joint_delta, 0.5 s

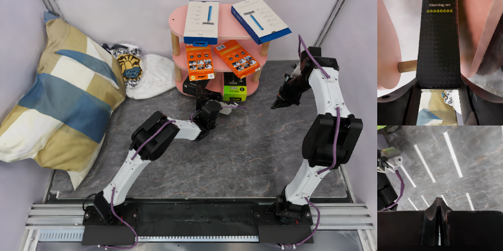R joints -10 105 98 -70 -19 18, 366 -299 174, 27 29 -92, -37 -85 -38, 0. L joints -47 143 90 41 -45 83, 508 -22 83, 99 -2 -15, -15 3 -99, 49. Camera -175 -3 944, 51 3 -86, 0 -100 -3

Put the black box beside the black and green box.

L502542522549507507528
